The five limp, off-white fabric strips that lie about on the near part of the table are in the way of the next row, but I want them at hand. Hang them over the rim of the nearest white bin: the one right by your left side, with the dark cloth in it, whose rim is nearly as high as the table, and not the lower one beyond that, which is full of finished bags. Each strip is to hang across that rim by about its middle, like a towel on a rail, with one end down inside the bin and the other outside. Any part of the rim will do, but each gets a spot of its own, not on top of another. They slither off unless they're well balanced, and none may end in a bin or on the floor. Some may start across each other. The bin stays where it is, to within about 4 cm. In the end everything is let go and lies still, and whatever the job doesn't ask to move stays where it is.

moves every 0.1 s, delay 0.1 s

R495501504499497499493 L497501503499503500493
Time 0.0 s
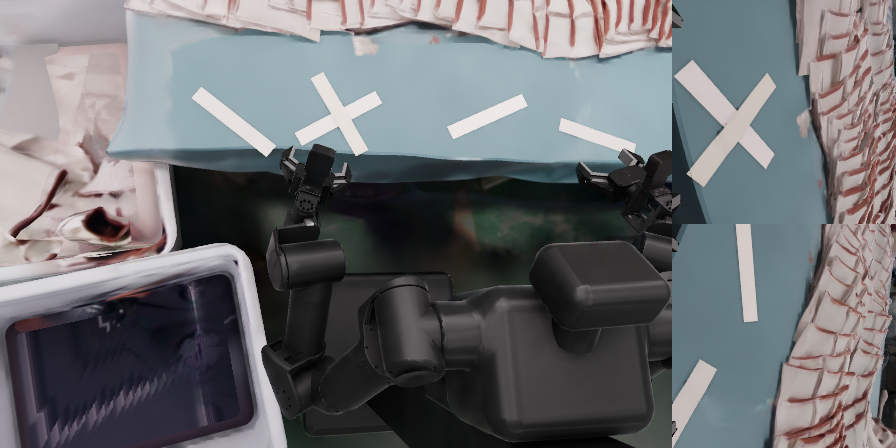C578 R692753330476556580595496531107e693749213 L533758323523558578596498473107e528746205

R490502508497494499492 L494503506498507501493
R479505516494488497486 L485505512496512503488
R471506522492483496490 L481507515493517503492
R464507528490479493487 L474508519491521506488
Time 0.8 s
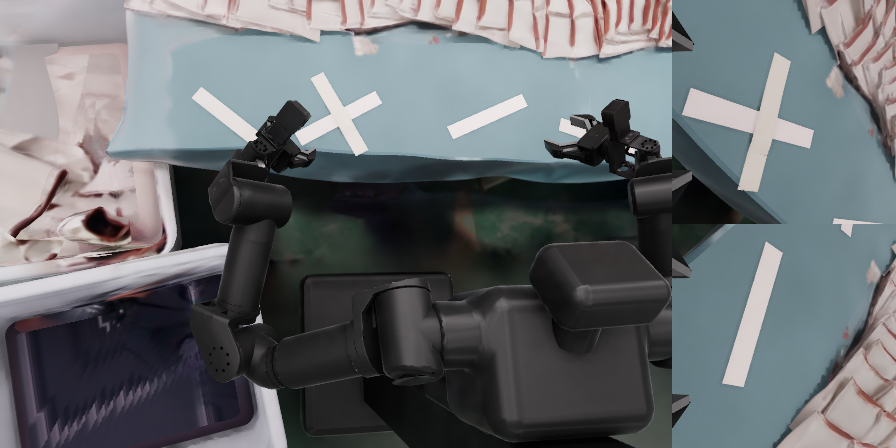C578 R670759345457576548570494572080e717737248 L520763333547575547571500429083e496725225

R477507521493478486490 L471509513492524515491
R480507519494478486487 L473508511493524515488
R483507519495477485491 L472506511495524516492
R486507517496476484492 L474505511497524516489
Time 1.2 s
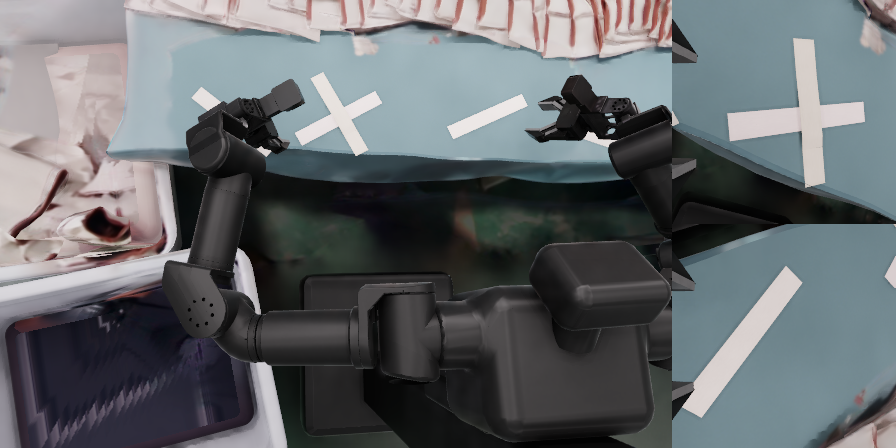C578 R659763352460588525540493591065e721722271 L509767338542588521540503408069e487711241

R487507516497475484500 L475504512499524516492
R488507515497475484500 L477503512500524516494
R489507514498474484500 L477502512500524516500
R490507514499474485500 L476502512501525515500
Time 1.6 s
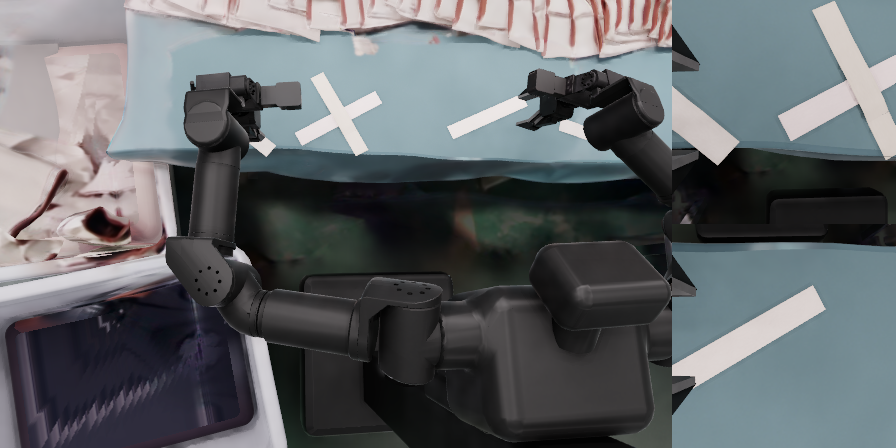C578 R654767357476597507502493600059e715712286 L498769342524597507502507400059e490711253

R492507513499474485500 L476502512502525515500
R494505511499477487500 L476502513502525516500
R495504509500481489500 L476501513502525515500
R497503507501487492500 L479500513503522512500
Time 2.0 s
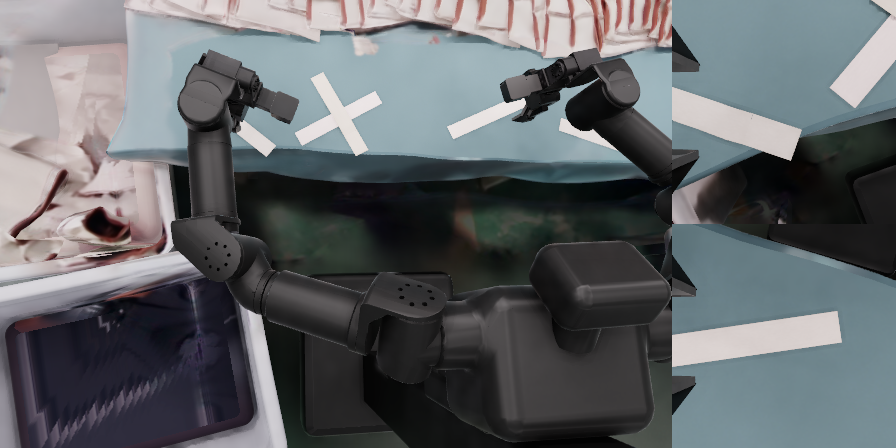C578 R650770362494600500466498594059e707707295 L488771346502600504462505407059e494710263

R498502504501492495500 L482499512503518511500
R500500502500496497500e497492505 L488500508502512508500
Re499492504 L493500505501507505500
R500498502 L496500502501503502500
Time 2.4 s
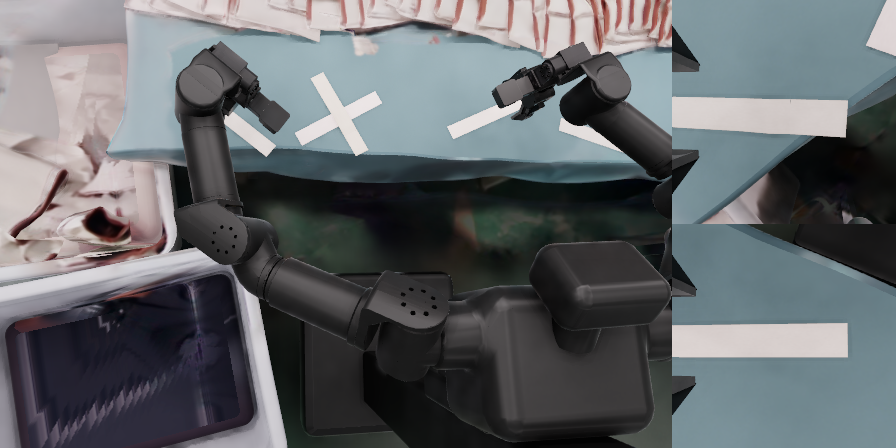C578 R650771362500600500456500590059e704705297 L481771350490599508442501419059e496707269

hold
hold
hold
R497505500 L500504499499501499500
R496509499 L502509498498500498500
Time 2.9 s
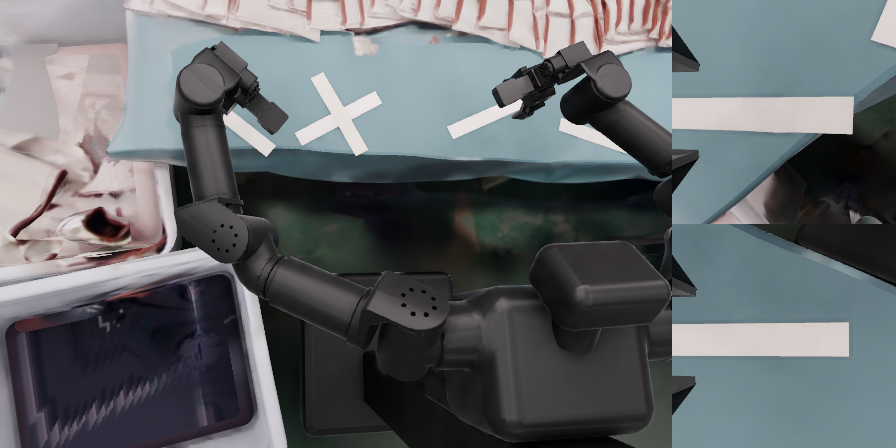C578 R649771363501600500456500590059e704705298 L481771350489599509440501420059e496707270

R493519496 L506518496496500496500
R490527496 L508526494495500494500
R490531494 L507529494496500494500
R492531495 L506528494496500495500
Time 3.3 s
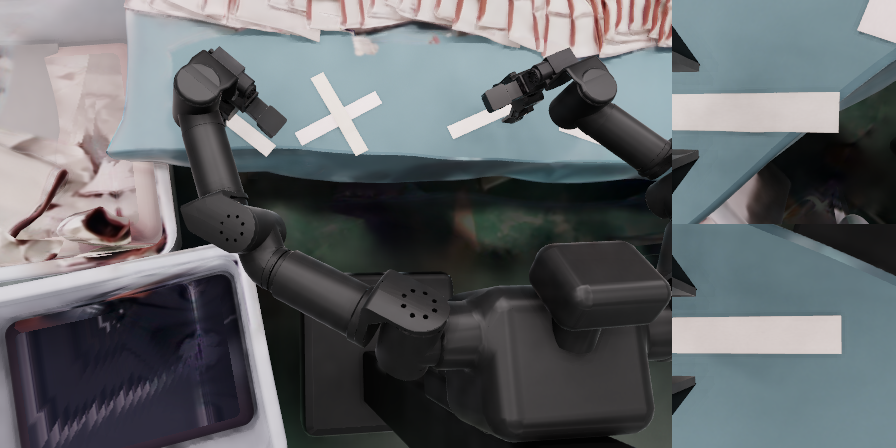C578 R646778362500600501456500590059e701708298 L483779348496600504440501420059e500708274

R496525496 L503522496497499497500
R498519497 L502516499
R500512499 L500510500
R500508499 L501506500
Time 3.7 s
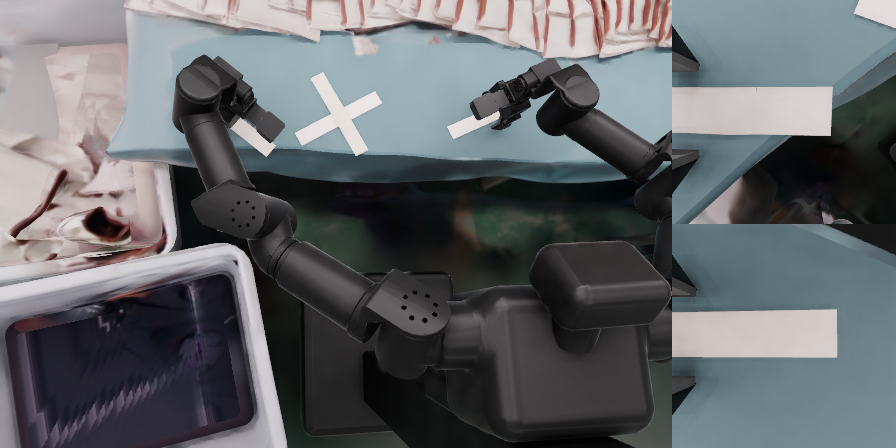C578 R644787361500600500456500590059e698711298 L484788347499600501440501420059e504709279

R500504500500499500460 L501502500500500499460
R500502499500499500460 L500501500500500499460
R500501499500500500460 L500501500500500500460
R501503498500500500469 L503503500499501500468
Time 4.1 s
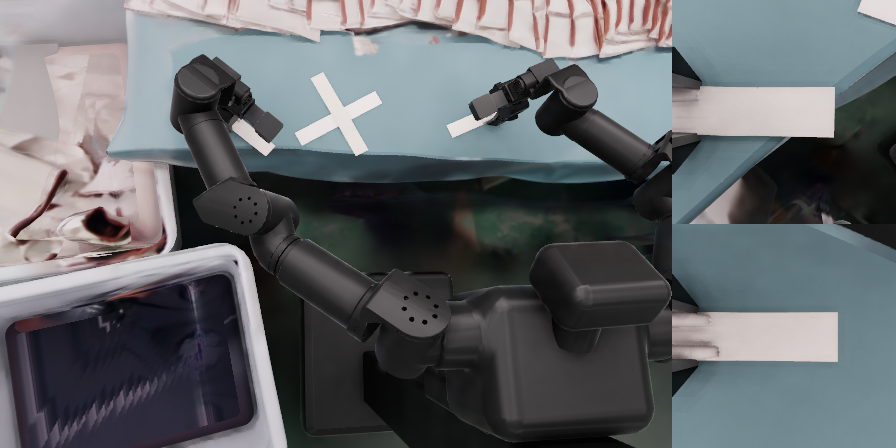C578 R644788362500600501455500589032e698712298 L484788347500600501440501420033e504708280

R501503498500500500469 L503503500499501500468
R501503498499500500469 L502503500500500500468
R501503498 L502503499
R501503498 L502503498
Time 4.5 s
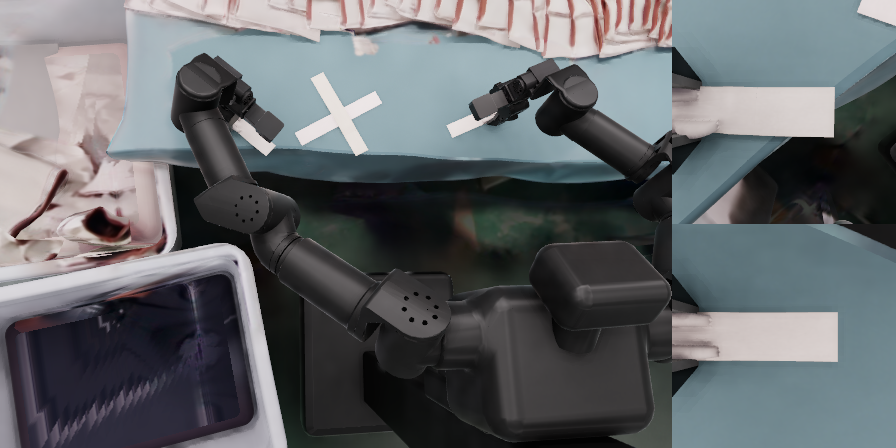C578 R644788362500600501455499589032e698712298 L484788347500600502440501420033e505708281

R501503498 L502503498
R501503498 L501503498
R501503498 L501503499
R501503498 L501503499
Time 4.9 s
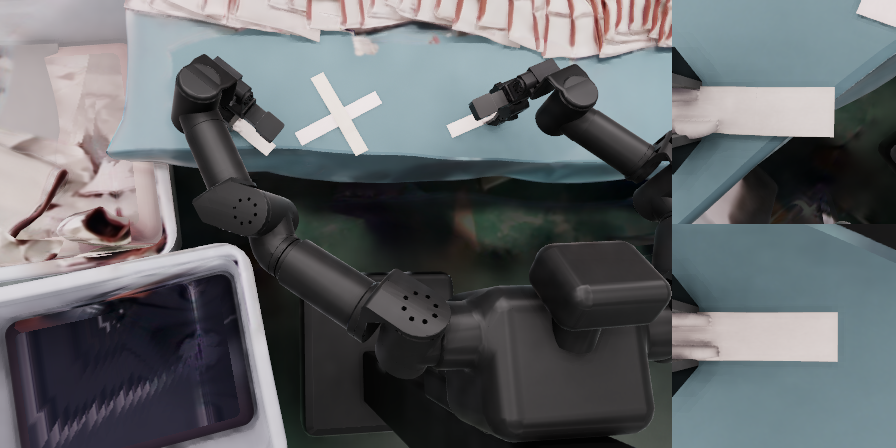C578 R644788362500600501455499589032e698712298 L484788347500600502440502420033e504708280

R501503498 L501503499
R501503498 L501503499
R501503498 L501503499
R501503498 L501503499
R501503498 L501503499
R501503498 L501503499
R501503498 L501503499
R501499498 L501499499
R501496498 L501494499
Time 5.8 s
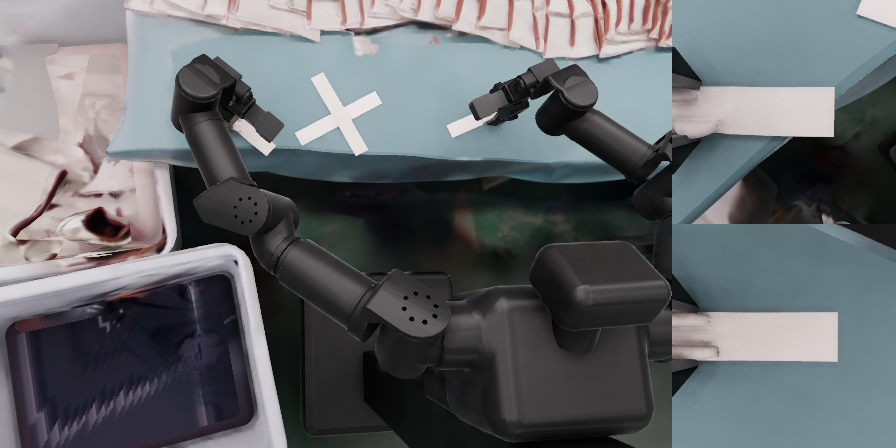C578 R644788362500600500455500589032e698712298 L484788347500600501440501420033e504708279

R501492498 L501482497
R501489500 L500472496
R501492501 L500469490
R501496501 L501468486
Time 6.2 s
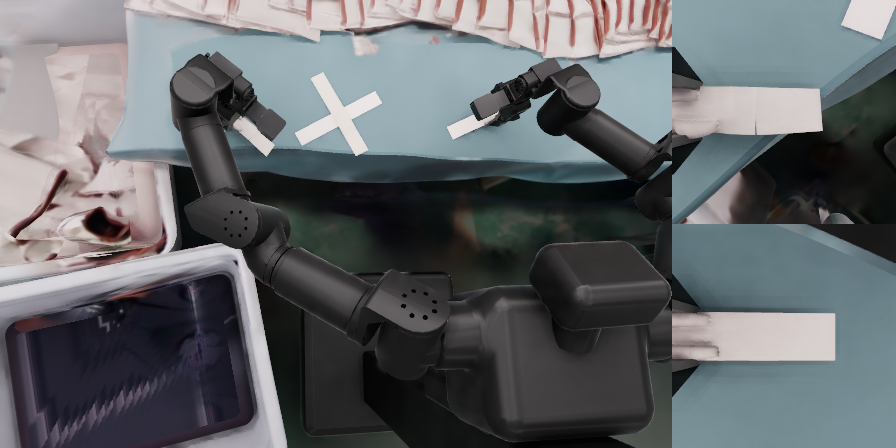C578 R644786361500600500455500589032e699711298 L485780345500600501440501420033e500709274

R501498501 L500476487
R501498501 L501483491
R500498501 L501492495
L499497499
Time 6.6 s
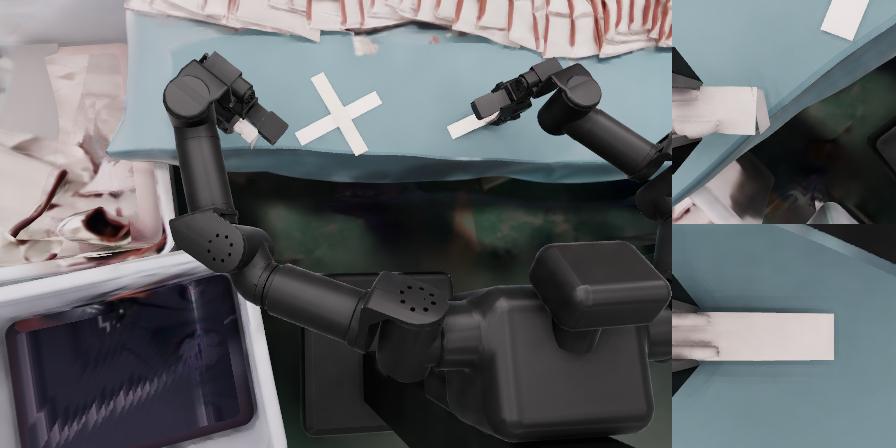C578 R644785361500600500455500589032e699711298 L485771341500600501440501420033e494708266

hold
hold
hold
hold
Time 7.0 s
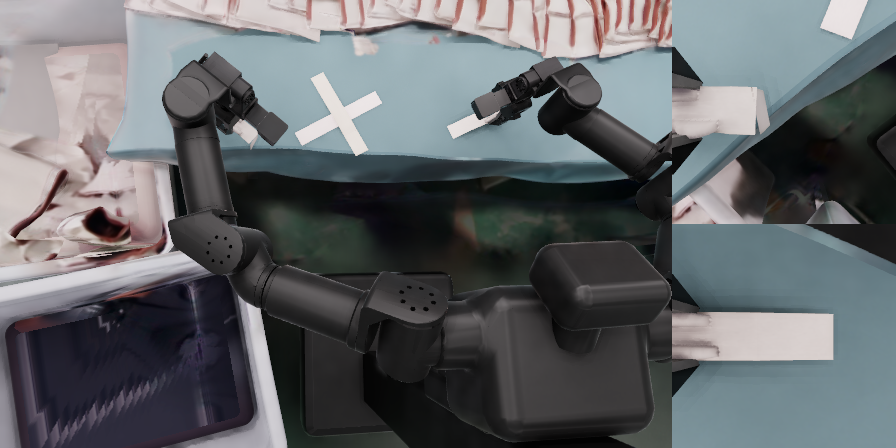C578 R644785361500600500455500589032e699711298 L485771341500600501440501420033e493708264

R495500499500502500490 L499499493
R489500498500504500490 L499499486
R474500493500506500490 L497501470
R465501490500509500490 L498502458
R454502484500511500490 L497503445498498501490
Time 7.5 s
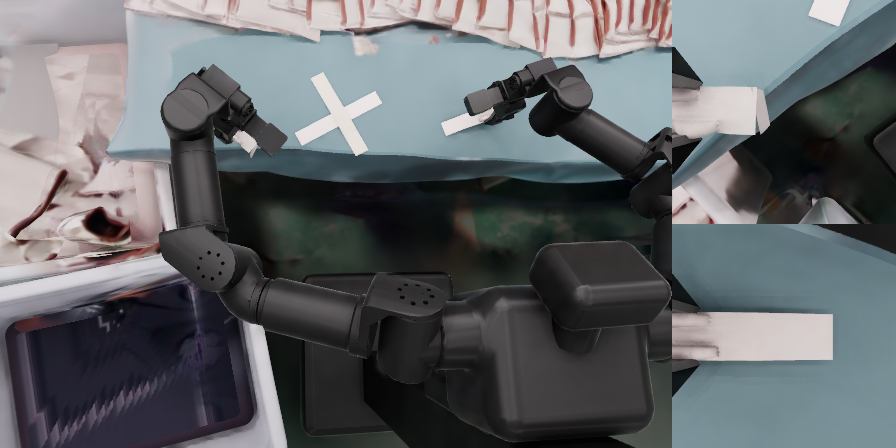C578 R638784360501600500464500593032e694712299 L485770333501600502441502420033e489703255

R450502481500514500490 L498503438498498501490
R449503477500512501490 L500504433497498502490
R454503476500511500490 L502505430496497502490
R464505479500509500490 L504508426496495502490
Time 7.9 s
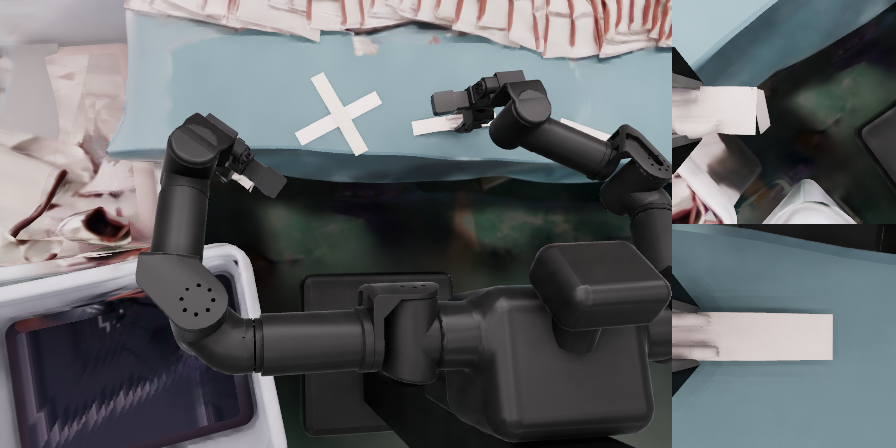C578 R620785353500600500484500599032e681716301 L485770311501600504445504417033e482677238

R472506483500506500490 L505507425496493501490
R487507491500504500523 L509505426497492500490
R493507496500501500523 L510503429498491500490
R499505499500501500520 L512504429498490500490
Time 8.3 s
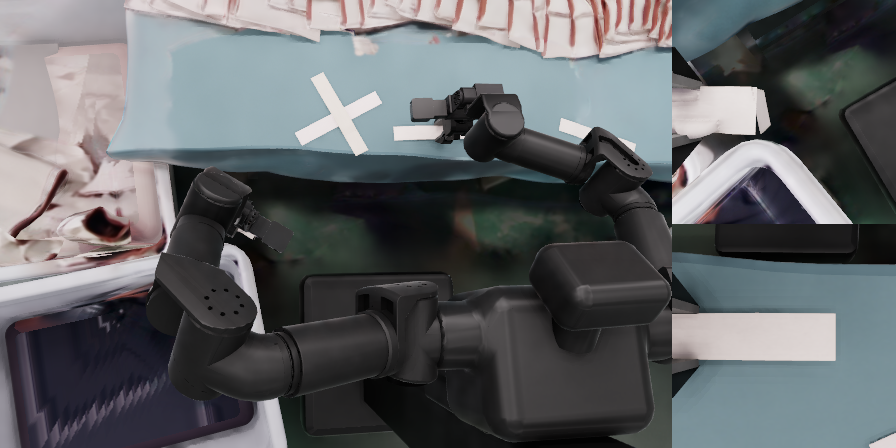C578 R611786348500600500492500600041e672719301 L487772283500600502454502411033e488651231

R498502499500500500506 L512504430498489500490
L515504429498488500490
L515503430499488500490
L517504431499487499490
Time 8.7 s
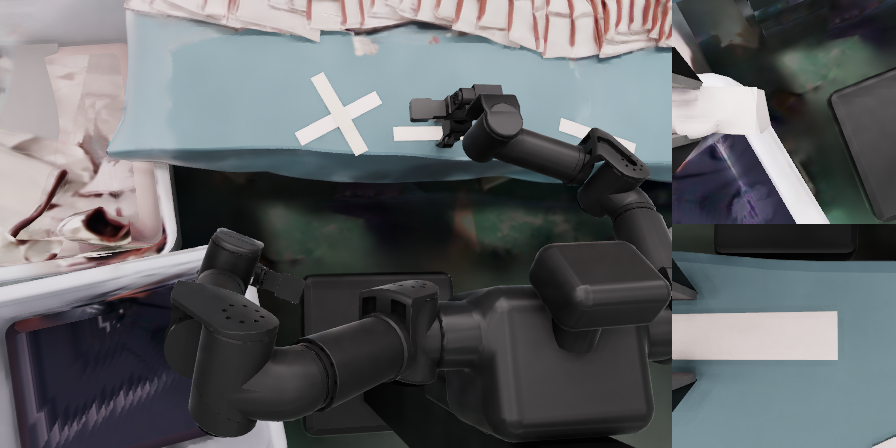C578 R610787348500600500493500600054e672719300 L492774256499600502468502405033e495639226

L516504430498486499490
L517504430498485500490
L517504429498485500490
L519504430498485499490
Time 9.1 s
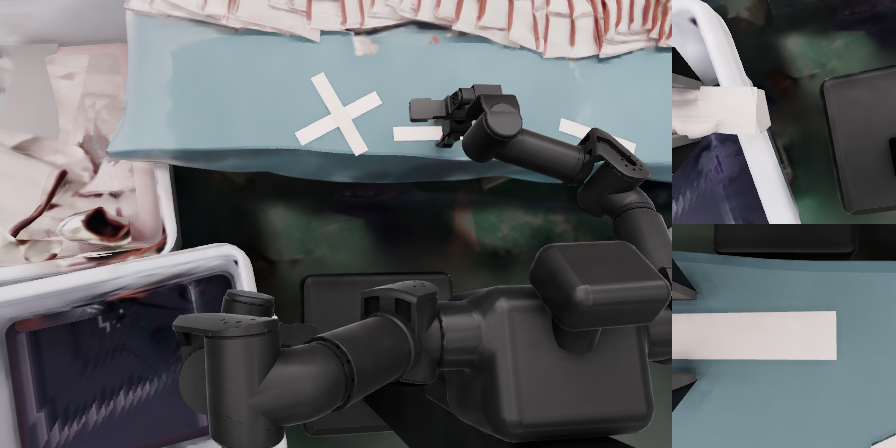C578 R610787348500600500493500600054e672719300 L498776229499600503487503401033e498635223

L519504429498484499490
L520505430498483499490
L519505431497484500490
L517507435498487500490
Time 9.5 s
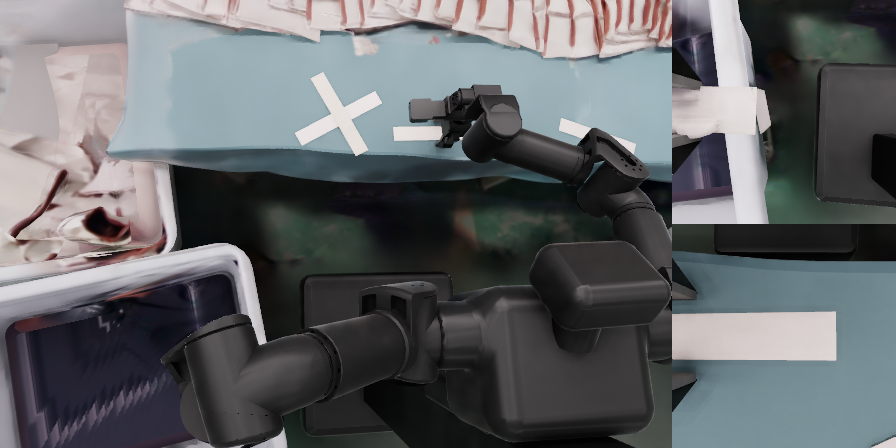C578 R610787348500600500493500600054e672719300 L505778203499600502509502400033e495640221

L516509439498490499490
L512510450498494499490
L509510460499497500490e489530490
L506508473
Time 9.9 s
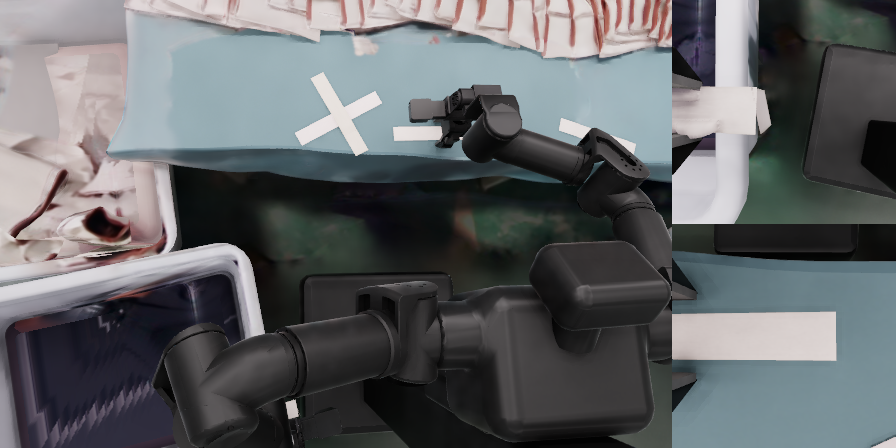C578 R610787348500600500492500600054e672719300 L510782181500600501521501402033e489652218

L505506483
L502503492
L500501497
hold
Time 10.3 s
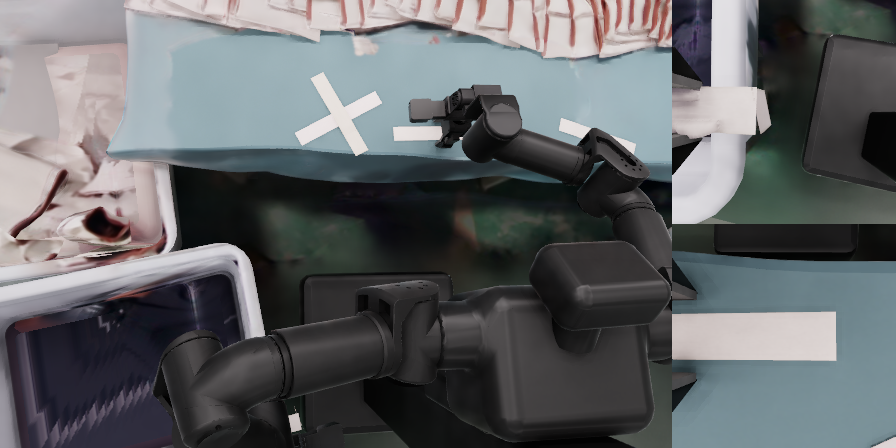C578 R610787348500600500492500600054e672719300 L512784175500600501522501402033e487658216

hold
hold
L500506500
L500511500
L500522501
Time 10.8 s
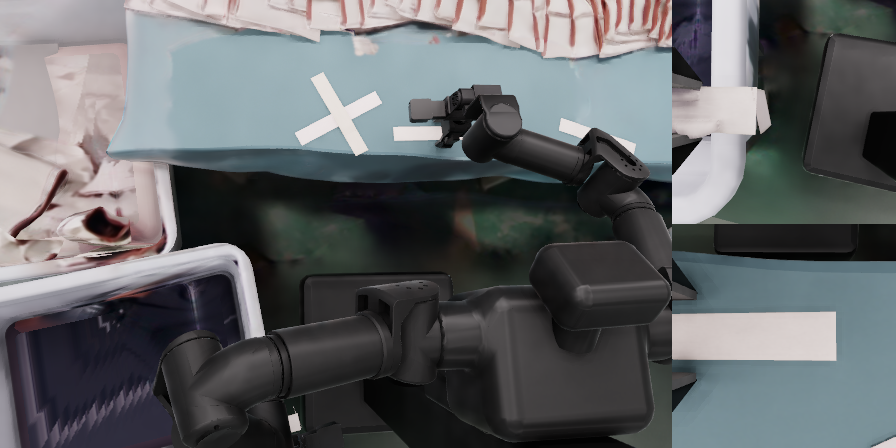C578 R610787348500600500492500600054e672719300 L512785175499600501522501402033e486660216

L500530500
L501530502
L500526501
L500517500500501500523
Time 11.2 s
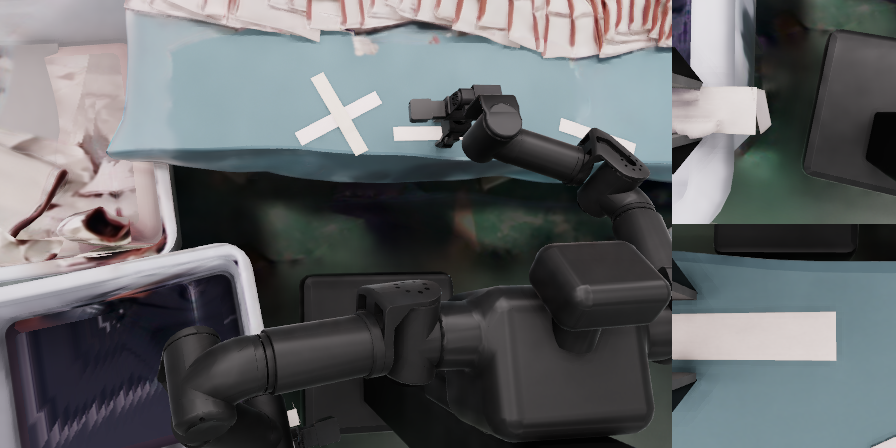C578 R610787348500600500492500600054e672719300 L512796175499600501522501403033e483671217

L500510500500501500523
L499504500500500500520
L499501500500500500505
hold
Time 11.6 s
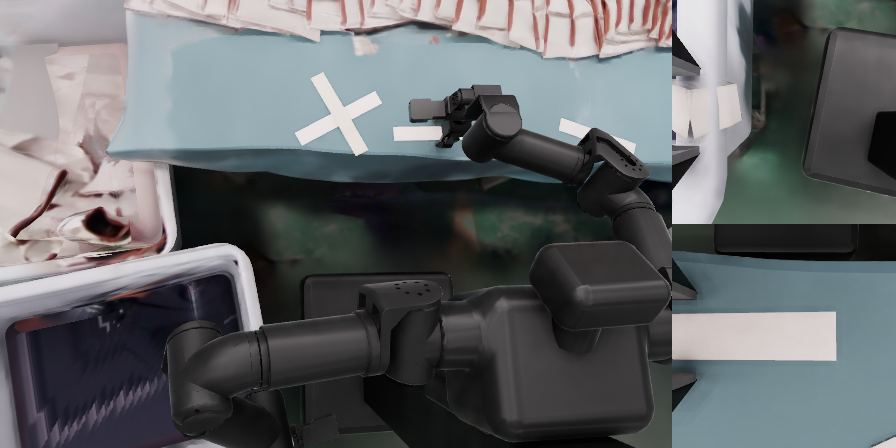C578 R610787348500600500492500600054e672719300 L512800175500600501522501402054e482677218

hold
hold
hold
hold
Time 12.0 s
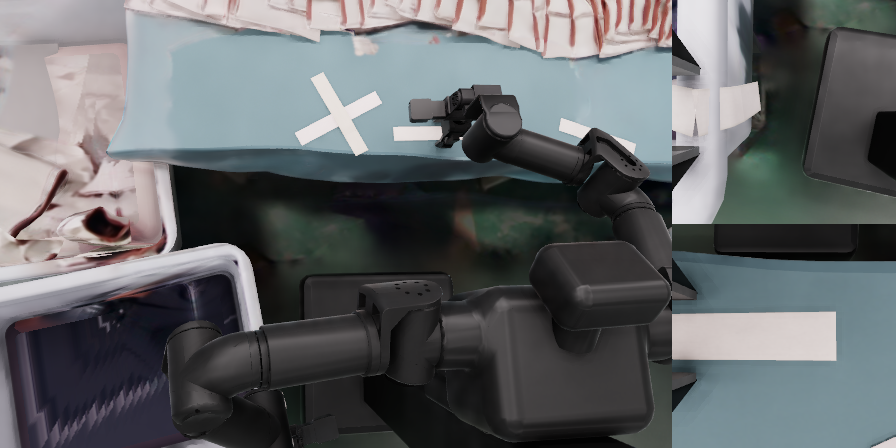C578 R610787348500600500492500600054e672719300 L512800175499600501522501402054e483676218

hold
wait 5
R500496500 L500496500
R500491500 L500491500
R507484501 L500480506
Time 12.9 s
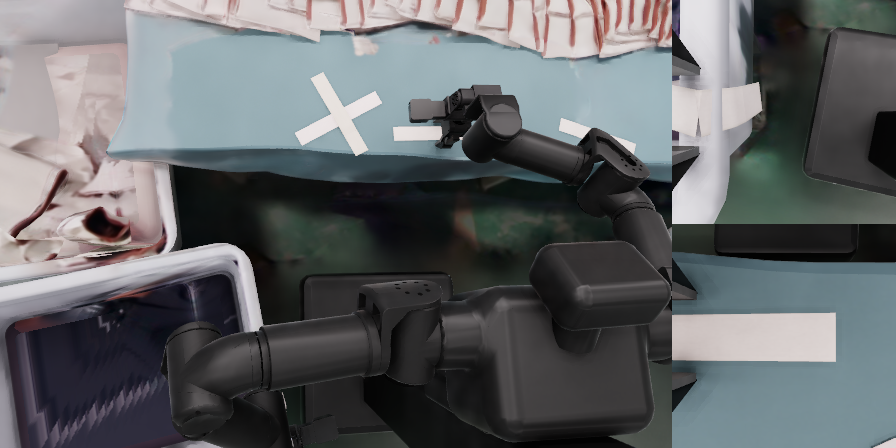C578 R610787347500600500492500600054e673719300 L511799175499600501521501402054e483674217

R515481503 L498472513
R530481505 L494468527
R540481504501501500500 L493466538
R553484506501503500500 L493472552
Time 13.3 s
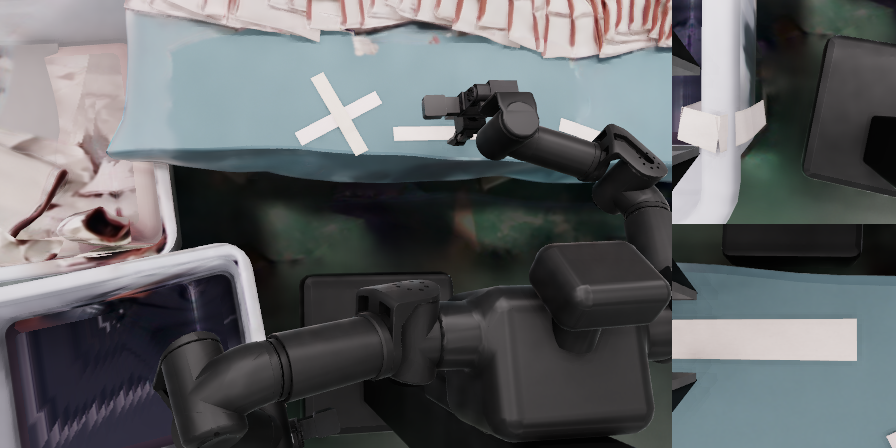C578 R618780348500600500492500600054e681715301 L510788182500600500522500402054e487657216

R559488506 L494480560e517460516
R563491505500503500500 L497489568e512473515
R564492502499503500500 L501494570
R564493502499503500500 L503496573
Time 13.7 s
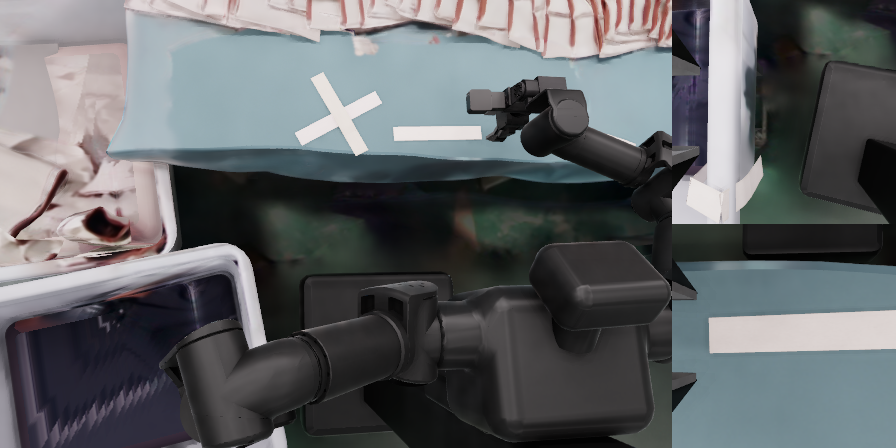C578 R642775350501600501495499600054e700712296 L509780205499600499523499403054e493642220

R564493502500504500500 L505497574
R563494502500505500500 L508497574502502500500
R564494501500505500500e537485475 L510497574503503500500e491512503
R565495501500506500500 L514497575503503500500e486521507
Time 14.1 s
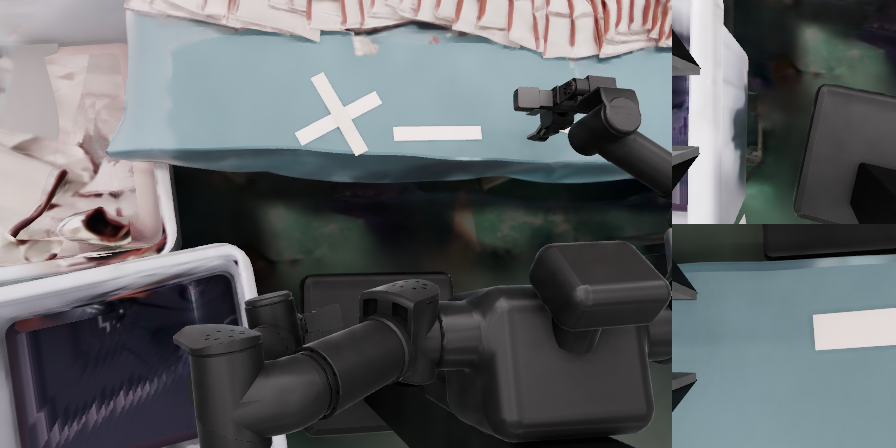C578 R668773351501600500500500600054e717708287 L511779233499600498523498403054e494642219

R565494501500507500500 L517496572502503499500
R565496501500508500500 L521496573503503499500
R566497500500508500500 L521496572503503500500
R566497499500509500500 L526495571503503499500
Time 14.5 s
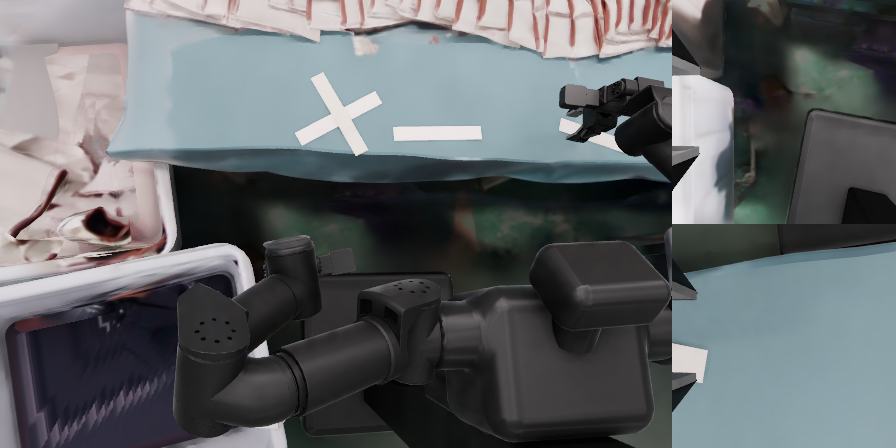C578 R694772351500600500509500600054e728702277 L517778260499600498520498402054e487655224

R566497498500510500500 L528495570503503499500
R557498498500509500500 L531495566503503499500
R549498498500508499500 L532496561502502499500
R534498498500506500500 L534497554501502499500
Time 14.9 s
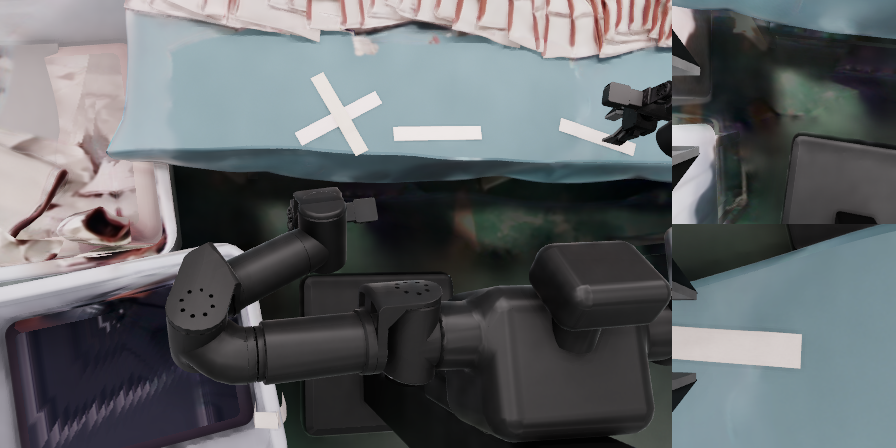C578 R718771350500600500521500598054e734698269 L527776286498600499516500401054e482682236

R523499498500504500500 L536498549
R511499499 L540499547501502498500e526563541
R504499500 L543498548501503498500e530545549
Re500504498 L546498547
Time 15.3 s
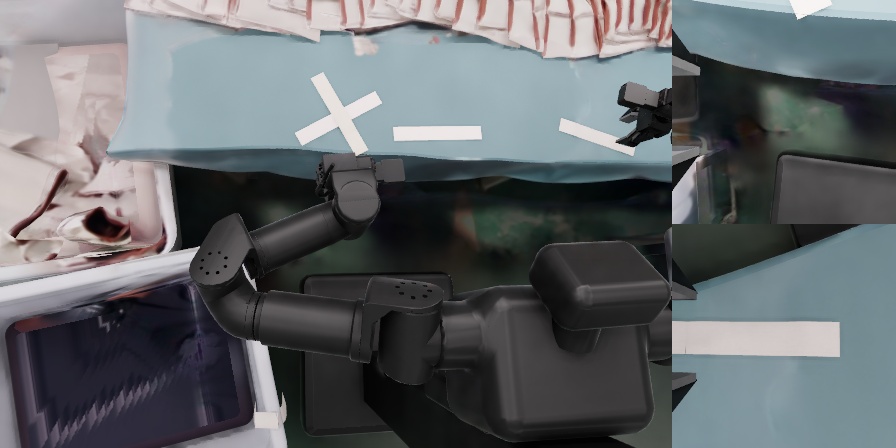C578 R726771350501600500525500597054e735697268 L542775307499600500513500401054e490709252

L547496550501502500500
L551495547501503500500
L553495544
L556495540501502500500e547493554
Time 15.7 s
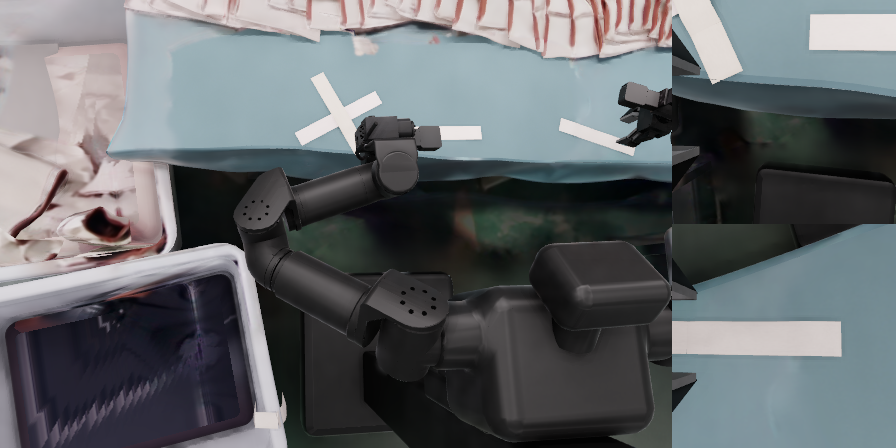C578 R726771350501600500525500597054e735698267 L562774325500600500510500401054e506717274

L558495537501502500500e550487550
L558493535501502501500
L560495531
L555496524500501501500
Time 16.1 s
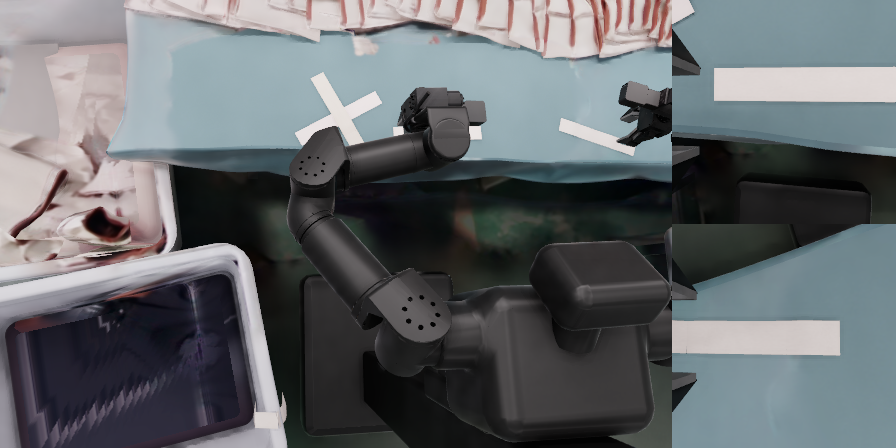C578 R726771350500600500525500597054e735698267 L586772340500600500508500400054e526715293

L549496519
L534498512e532489514
L522498508e520489509
L509497506
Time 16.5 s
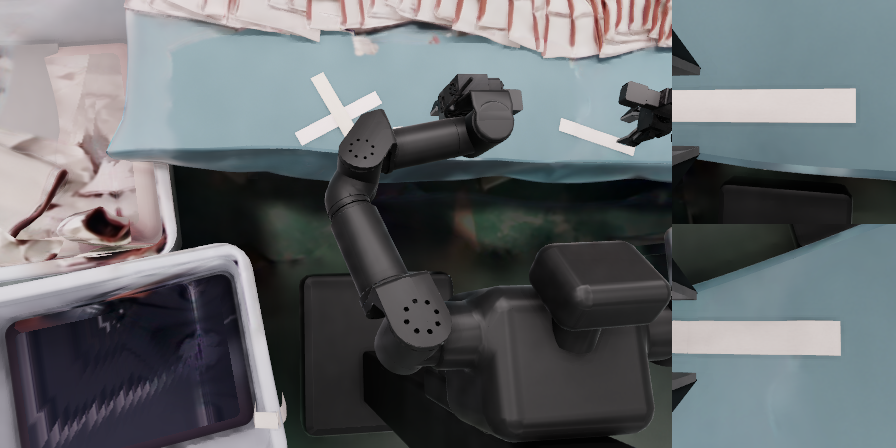C578 R726771350501600500525500597054e735698267 L604772346499600500507500400054e544713300

L504499501
hold
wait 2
R498505500 L502505500
R497509501 L504509500
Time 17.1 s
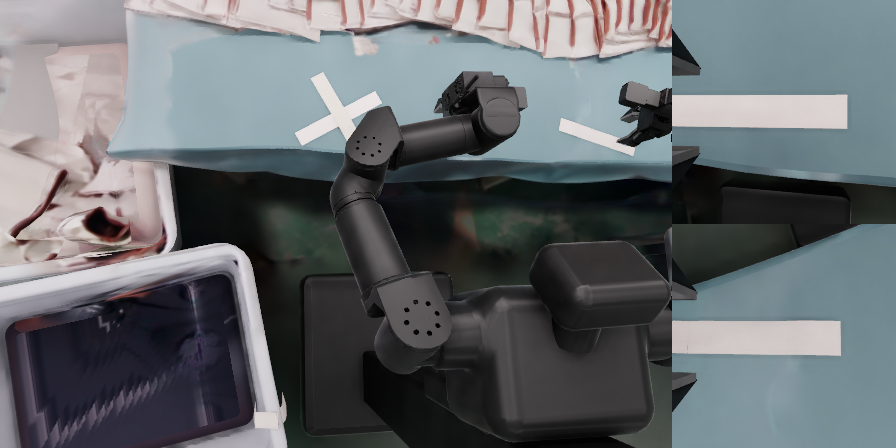C578 R726771350501600500525500597054e735698267 L605771347499600501507501400054e547712301

R494519502 L508519499
R491526502 L511526500
R491530501 L511530499
R493529501 L509529499
